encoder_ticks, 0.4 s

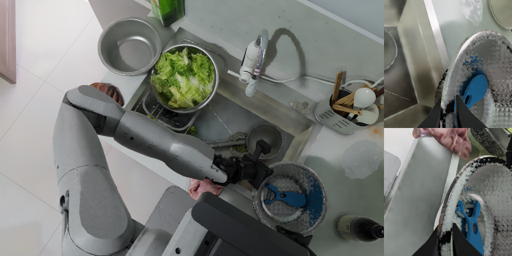R joints 46 -7 -18 138 30 36 77, 215 -187 109, 30 72 -63, 79 18 59, 12. L joints 44 46 -89 -128 103 -2 -42, 361 -74 118, 44 -64 -63, -29 -76 58, 15. Camera 142 88 1202, 20 11 -97, 50 -87 0
2577,1968,1838,3614,2387,2457,2928,12,2543,2576,1030,595,3219,2023,1572,15

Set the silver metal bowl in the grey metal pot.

2577,1968,1838,3614,2388,2457,2927,38,2543,2574,1030,595,3218,2022,1572,0
